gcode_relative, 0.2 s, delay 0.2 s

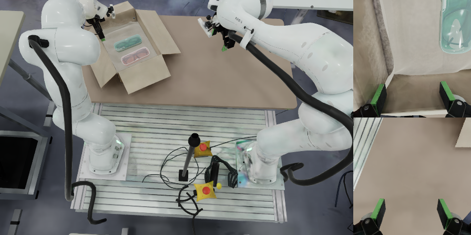R 396 -125 270, -5 9 -99, 87 49 0, 87. L 573 491 70, 0 0 -100, -88 -48 0, 87. Camera -277 25 1095, 35 2 -94, 6 -100 0

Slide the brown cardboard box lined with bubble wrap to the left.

T2 G91 G1 X-5.0 Y-15.6 Z27.7 A-0.5 B-0.2 C0.0 S87.0
